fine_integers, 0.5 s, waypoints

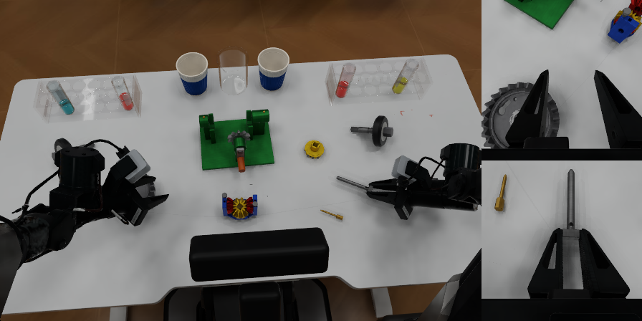R 298 -290 26, 37 73 -58, 89 -46 -1, 16. L 293 171 113, 44 -63 -64, -82 -57 0, 42. Camera -31 16 819, 47 -2 -88, -7 -100 -1
29790,-29036,2644,-20772,-12580,-10674,1551,29341,17131,11266,22484,-11781,10512,4215

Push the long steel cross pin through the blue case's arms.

27632,-15514,4234,-17230,-15625,-9137,0,28278,8058,4070,16017,-15949,8817,4088
